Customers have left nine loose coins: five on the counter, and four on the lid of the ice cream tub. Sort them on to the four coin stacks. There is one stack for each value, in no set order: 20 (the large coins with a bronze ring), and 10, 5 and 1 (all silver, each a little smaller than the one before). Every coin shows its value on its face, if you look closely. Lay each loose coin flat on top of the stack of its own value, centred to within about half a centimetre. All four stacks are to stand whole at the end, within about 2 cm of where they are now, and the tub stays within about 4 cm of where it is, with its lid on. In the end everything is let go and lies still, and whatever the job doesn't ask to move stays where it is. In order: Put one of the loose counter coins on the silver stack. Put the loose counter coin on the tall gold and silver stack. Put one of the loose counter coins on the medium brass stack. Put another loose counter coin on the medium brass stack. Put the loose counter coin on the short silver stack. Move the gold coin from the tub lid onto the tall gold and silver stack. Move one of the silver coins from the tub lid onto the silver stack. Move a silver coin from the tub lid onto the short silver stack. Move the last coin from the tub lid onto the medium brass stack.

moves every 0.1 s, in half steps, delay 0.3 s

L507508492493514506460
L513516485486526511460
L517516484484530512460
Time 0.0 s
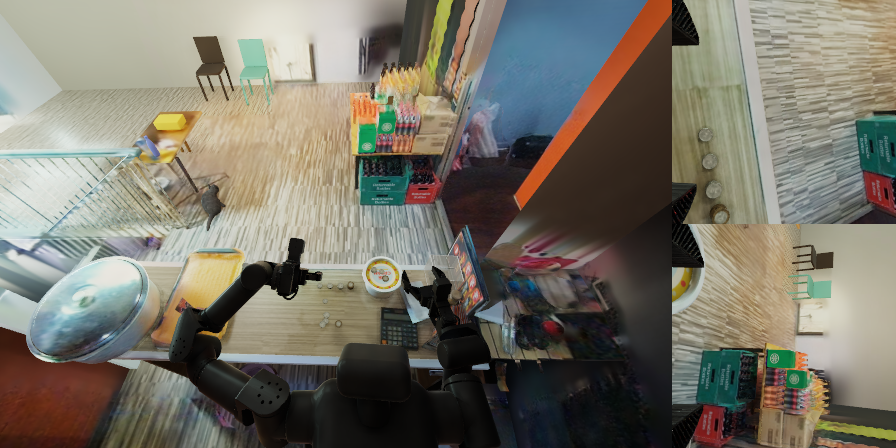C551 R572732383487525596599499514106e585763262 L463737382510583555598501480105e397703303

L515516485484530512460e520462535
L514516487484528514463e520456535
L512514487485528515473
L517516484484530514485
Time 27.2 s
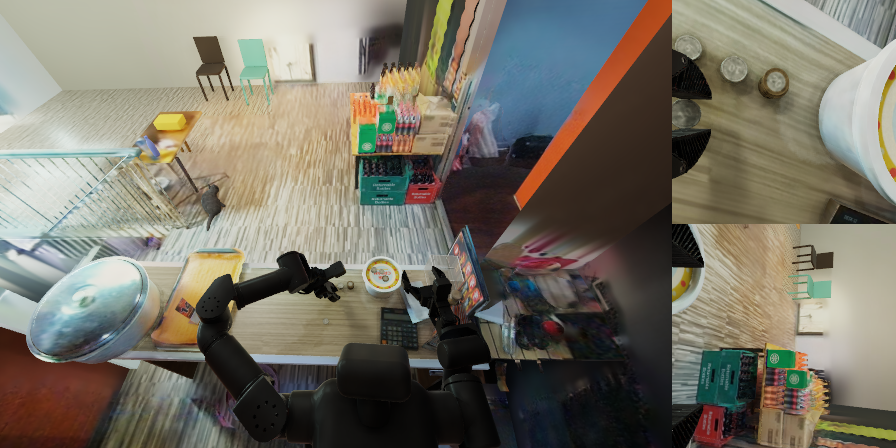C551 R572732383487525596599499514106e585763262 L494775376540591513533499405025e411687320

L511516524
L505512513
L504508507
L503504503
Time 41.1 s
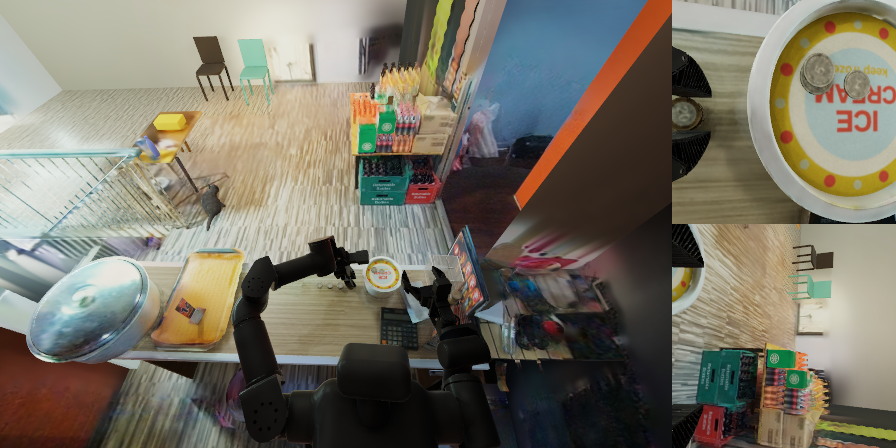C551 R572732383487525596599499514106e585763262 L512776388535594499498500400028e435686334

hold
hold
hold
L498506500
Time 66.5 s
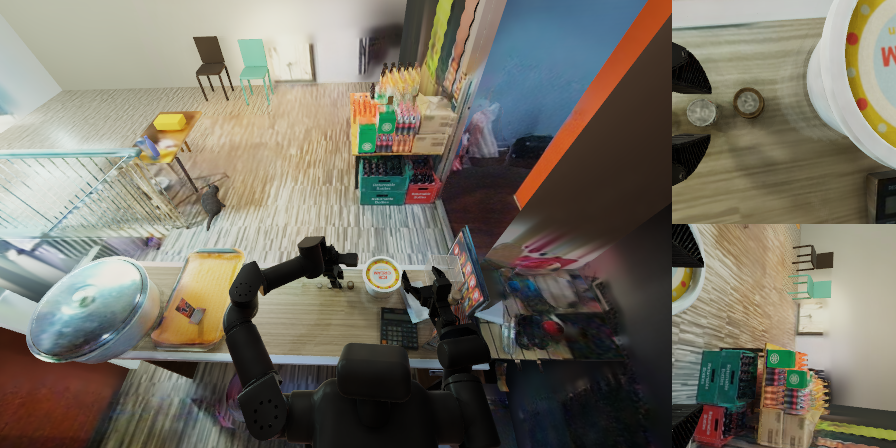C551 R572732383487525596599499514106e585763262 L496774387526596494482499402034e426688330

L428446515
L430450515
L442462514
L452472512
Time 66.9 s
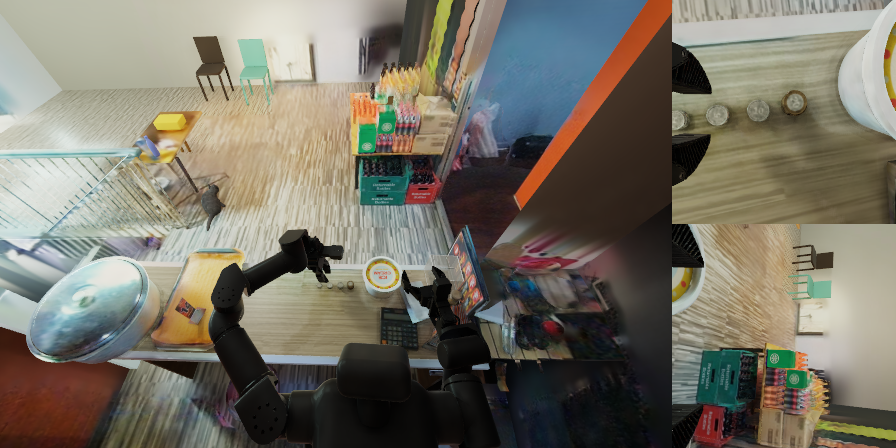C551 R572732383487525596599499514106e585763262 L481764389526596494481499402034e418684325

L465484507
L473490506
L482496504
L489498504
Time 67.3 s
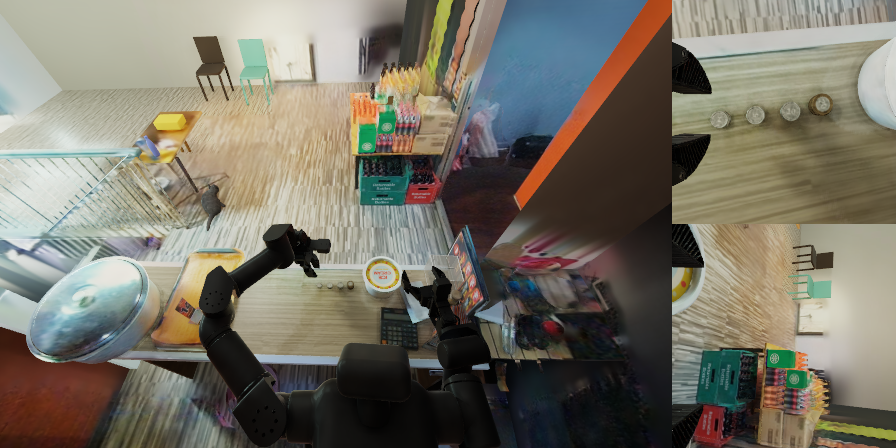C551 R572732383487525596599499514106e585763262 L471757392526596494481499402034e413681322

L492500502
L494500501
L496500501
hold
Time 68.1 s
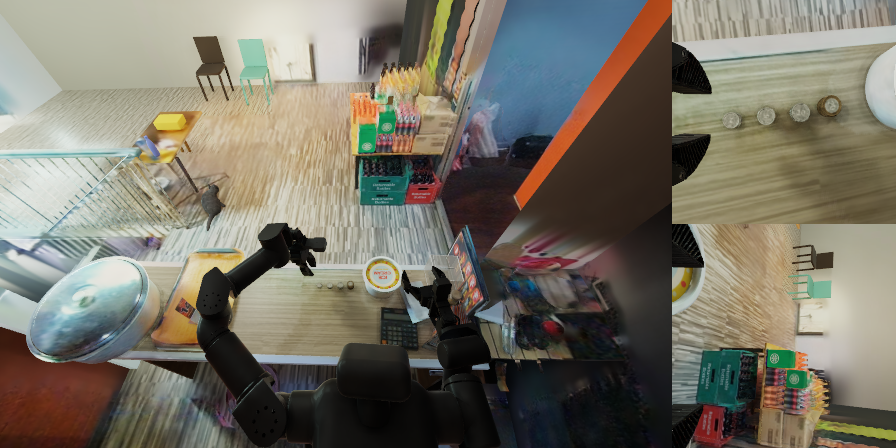C551 R572732383487525596599499514106e585763262 L468756392526596495482500402034e412681321

hold
hold
hold
hold
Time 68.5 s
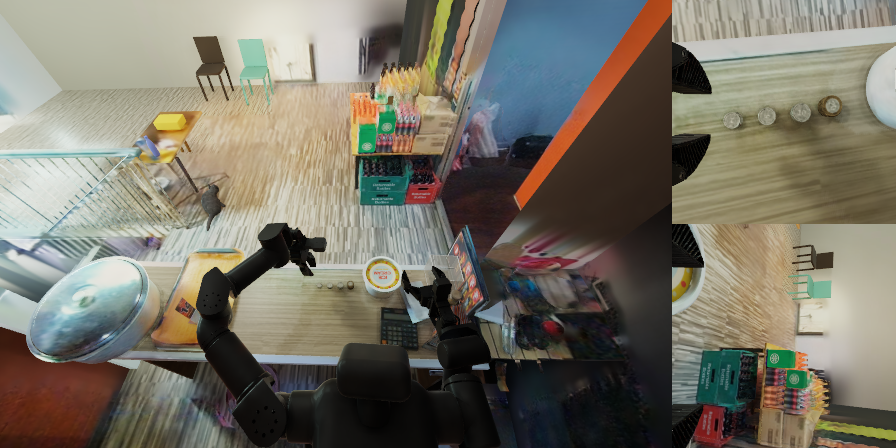C551 R572732383487525596599499514106e585763262 L467756392526596495482500402034e412681321

hold
hold
hold
hold
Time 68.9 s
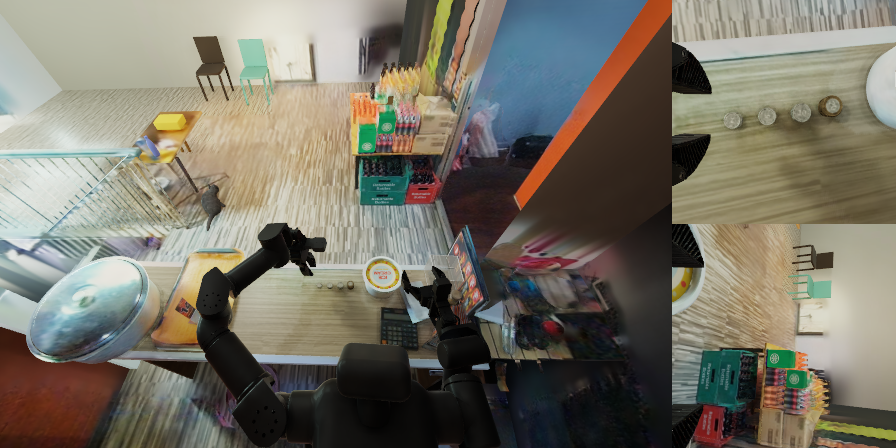C551 R572732383487525596599499514106e585763262 L467756392526596495482500402034e412681321

done
